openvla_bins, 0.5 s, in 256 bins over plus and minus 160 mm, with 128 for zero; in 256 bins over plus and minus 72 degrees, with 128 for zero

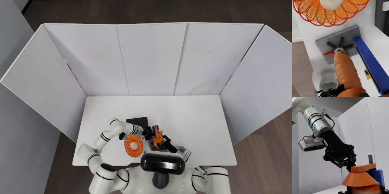R 93 285 1157, -76 -62 20, 63 -63 45, 52. L 49 251 1132, 65 32 69, 7 -93 37, 0. Camera 1311, -2 -52 -85

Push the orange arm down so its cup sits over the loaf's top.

128 128 128 128 128 128 165 133 127 129 128 128 128 0
